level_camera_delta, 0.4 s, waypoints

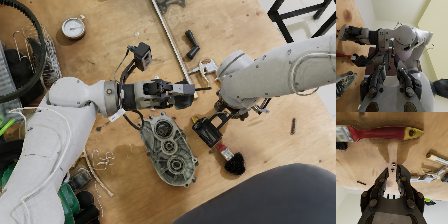R 159 992 268, 2 100 -1, -67 2 75, 20. L 45 793 257, 100 -1 10, -2 -100 9, 8. Camera 1017, 0 97 26, 100 0 0

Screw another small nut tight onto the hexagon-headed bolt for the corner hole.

R497513501500500501499 L499500500500500501492
